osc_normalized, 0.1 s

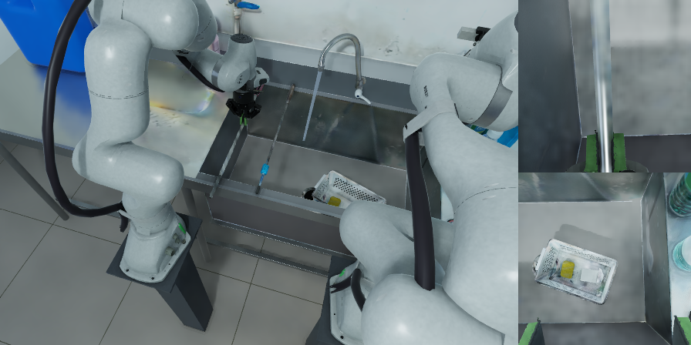R 355 -362 742, 50 0 -87, 2 -100 1, 88. L 501 202 372, -1 1 -100, 0 -100 -1, 10. Camera -363 -107 1313, 56 16 -81, 28 -96 0

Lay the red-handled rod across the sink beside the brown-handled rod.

[0.000, 0.000, 0.000, 0.000, 0.000, 0.000, -1.00, 0.001, 0.002, 0.005, 0.000, 0.000, 0.000, 1.00]
